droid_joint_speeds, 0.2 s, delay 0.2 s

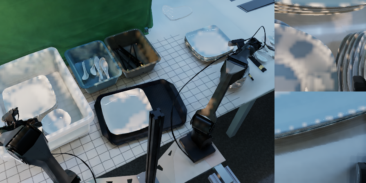R joints -63 146 -125 22 62 -58, 317 -761 13, 36 -7 -93, -22 -98 -1, 20. L joints 36 100 -56 -54 65 69, 335 345 102, 41 -59 -69, -15 -79 59, 20. Camera -410 213 1142, 55 -27 -79, -44 -90 0

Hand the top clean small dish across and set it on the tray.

[0.00, 0.01, -0.02, 0.00, 0.01, 0.01, 0.81, -0.01, 0.01, -0.02, 0.00, 0.00, -0.01, 0.83]
